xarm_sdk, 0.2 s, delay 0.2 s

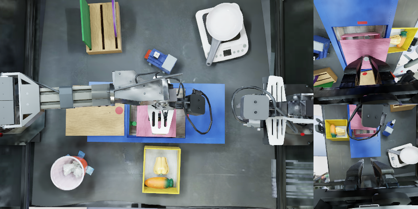R 2 -221 224, 0 47 -88, 100 -3 -2, 21. L 4 -7 126, -17 1 -99, -99 2 17, 16. Camera -17 -1 848, 6 -1 -100, 0 -100 1
right.set_servo_cartesian([2.3, -221.3, 224.2, -179.0, -28.0, 88.1])
right.set_gripper_position(294)
left.set_servo_cartesian([3.7, -6.9, 126.2, 170.4, 0.3, -91.1])
left.set_gripper_position(221)

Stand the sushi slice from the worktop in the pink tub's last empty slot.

right.set_servo_cartesian([1.8, -218.6, 218.1, -179.1, -26.9, 88.5])
right.set_gripper_position(282)
left.set_servo_cartesian([7.4, -10.2, 127.7, 170.1, -0.1, -90.9])
left.set_gripper_position(0)
